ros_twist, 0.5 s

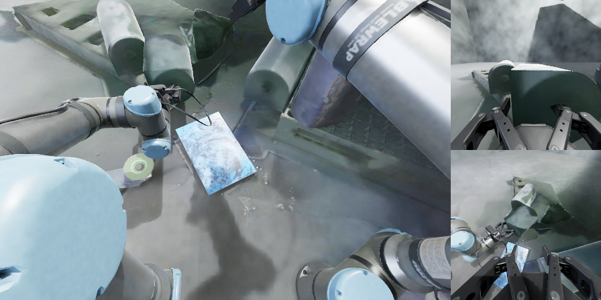R 581 -51 489, 44 49 -75, 74 -67 0, 58. L 656 222 210, 98 14 -12, 14 -99 0, 87. Camera 72 2 745, 49 -3 -87, -2 -100 2

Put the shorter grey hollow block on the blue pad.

right_twist: {linear: {x: 0.000, y: 0.000, z: 0.000}, angular: {x: 0.00, y: 0.00, z: 0.00}}
right_gripper: {position: 0.058}
left_twist: {linear: {x: -0.003, y: 0.017, z: 0.000}, angular: {x: -0.01, y: -0.01, z: -0.09}}
left_gripper: {position: 0.087}
